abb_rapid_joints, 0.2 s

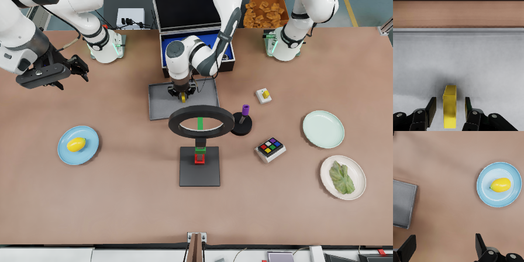R joints 12 -18 2 -125 2 106 -8, 440 -415 365, -1 0 -100, 36 -93 0, 85. L joints -84 43 23 -98 -23 136 125, 307 -64 29, 0 0 -100, -10 100 0, 45. Camera 820 19 943, -33 -1 -94, 0 100 -1
T_ROB_R: MoveAbsJ [11.7,-18.4,2.0,-125.3,1.6,106.2,-7.7], vmax, fine, tool0;
T_ROB_R: g_MoveTo 84.7;
T_ROB_L: MoveAbsJ [-84.1,43.2,22.8,-98.4,-22.6,135.7,124.5], vmax, fine, tool0;
T_ROB_L: g_MoveTo 45.2;

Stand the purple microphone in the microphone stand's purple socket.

T_ROB_R: MoveAbsJ [14.0,-21.8,3.2,-127.8,2.0,105.4,-13.2], vmax, fine, tool0;
T_ROB_R: g_MoveTo 84.6;
T_ROB_L: MoveAbsJ [-84.9,39.6,23.9,-99.1,-21.0,132.9,123.3], vmax, fine, tool0;
